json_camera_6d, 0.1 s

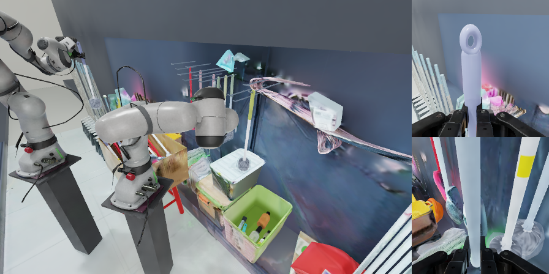R 78 -63 1328, -6 0 100, 100 -3 6, 15. L -922 -599 1374, 0 -21 98, 100 0 0, 12. Camera 1408, 0 -87 -50
{"right": {"position": [0.078, -0.063, 1.328], "rotation": [-0.029, -1.000, -0.001, 0.998, -0.029, 0.061], "gripper": 0.015}, "left": {"position": [-0.922, -0.599, 1.374], "rotation": [-0.002, -0.978, -0.209, 1.000, -0.003, 0.004], "gripper": 0.012}}

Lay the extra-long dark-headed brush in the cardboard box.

{"right": {"position": [0.043, -0.050, 1.290], "rotation": [-0.037, -0.999, 0.000, 0.997, -0.037, 0.066], "gripper": 0.000}, "left": {"position": [-0.922, -0.599, 1.374], "rotation": [-0.002, -0.978, -0.209, 1.000, -0.003, 0.005], "gripper": 0.001}}
